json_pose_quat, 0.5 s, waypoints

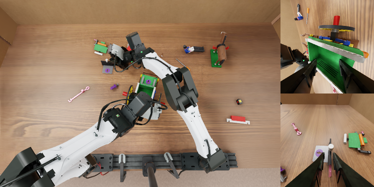R 492 173 49, 6 87 -49, 100 -7 0, 23. L 256 21 116, 58 -26 -77, -77 15 -62, 56. Camera 59 26 791, 32 0 -95, -2 -100 0
{"right": {"position": [0.492, 0.173, 0.049], "rotation": [0.346, -0.632, -0.586, -0.371], "gripper": 0.023}, "left": {"position": [0.256, 0.021, 0.116], "rotation": [0.158, -0.581, 0.741, -0.298], "gripper": 0.056}}

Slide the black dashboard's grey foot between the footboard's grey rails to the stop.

{"right": {"position": [0.497, 0.171, 0.041], "rotation": [0.336, -0.648, -0.577, -0.367]}, "left": {"position": [0.253, 0.025, 0.102], "rotation": [0.156, -0.586, 0.746, -0.274]}}
